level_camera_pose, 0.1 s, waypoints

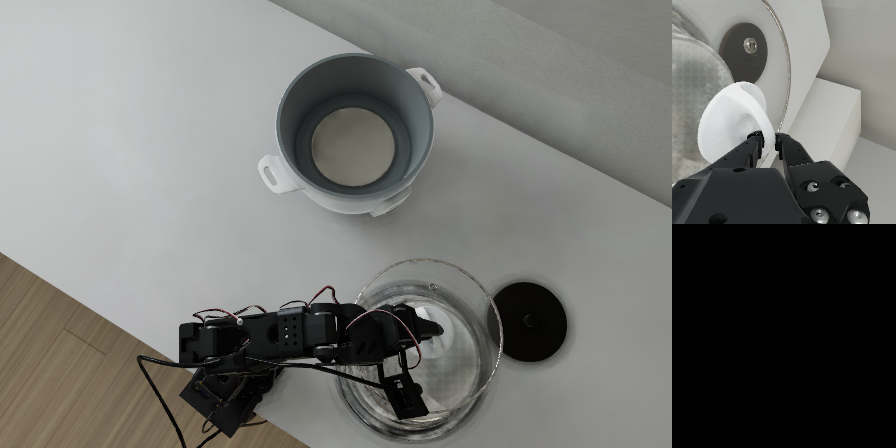R 119 674 41, 83 56 3, 54 -82 21, 6. Camera 891, 0 97 24, 100 0 0
R530669260583556503554418521006

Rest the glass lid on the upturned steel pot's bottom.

R530680253583556496556418515000
